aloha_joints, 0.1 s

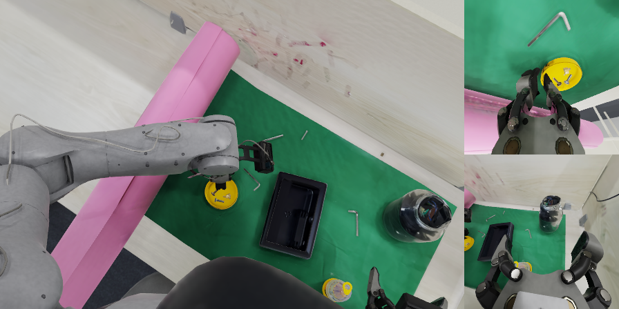R joints -127 -79 95 -136 -78 -6 17, 348 -231 198, 94 17 -29, 17 -99 -2, 121. L joints 46 -51 -27 -94 41 -5 -79, 352 194 20, 0 -1 -100, -79 -62 0, 6. Camera 175 44 1019, 23 15 -96, 56 -83 0
[0.807, -0.895, -0.469, -1.635, 0.716, -0.085, -1.375, 0.05, -2.222, -1.383, 1.665, -2.368, -1.370, -0.100, 0.290, 1.00]

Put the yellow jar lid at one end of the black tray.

[0.788, -0.889, -0.443, -1.636, 0.707, -0.074, -1.373, 0.00, -2.222, -1.383, 1.665, -2.368, -1.370, -0.100, 0.290, 1.00]
